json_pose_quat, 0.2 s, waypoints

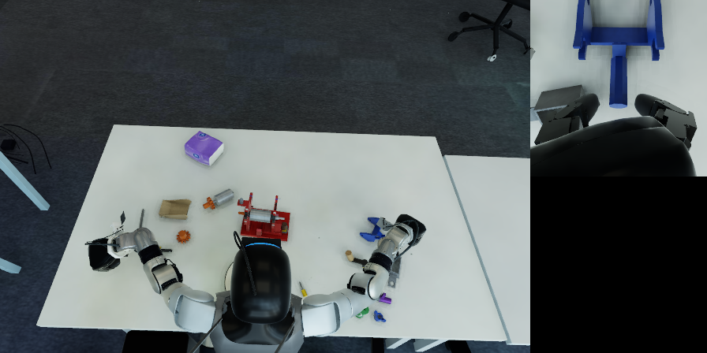R 299 -460 52, -4 -4 -100, 86 -51 -1, 41, tips -15 59 130, -17 108 128, -50 43 60. L 223 466 47, 31 2 -95, -11 99 -1, 44, tips 9 56 126, 11 109 133, 45 40 55. Camera -152 3 1053, 56 -1 -83, 2 -100 3
{"right": {"position": [0.299, -0.460, 0.052], "rotation": [0.008, 0.870, 0.493, -0.027], "gripper": 0.041, "thumb": [-0.015, 0.059, 0.130], "index": [-0.017, 0.108, 0.128], "middle": [-0.050, 0.043, 0.060]}, "left": {"position": [0.223, 0.466, 0.047], "rotation": [0.157, -0.054, 0.986, 0.004], "gripper": 0.044, "thumb": [0.009, 0.056, 0.126], "index": [0.011, 0.109, 0.133], "middle": [0.045, 0.040, 0.055]}}

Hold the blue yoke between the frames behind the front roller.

{"right": {"position": [0.299, -0.458, 0.041], "rotation": [0.002, 0.869, 0.494, -0.027], "gripper": 0.046, "index": [-0.016, 0.107, 0.128]}, "left": {"position": [0.223, 0.466, 0.048], "rotation": [0.156, -0.058, 0.986, 0.001], "gripper": 0.042, "thumb": [0.010, 0.054, 0.126], "index": [0.012, 0.110, 0.133]}}
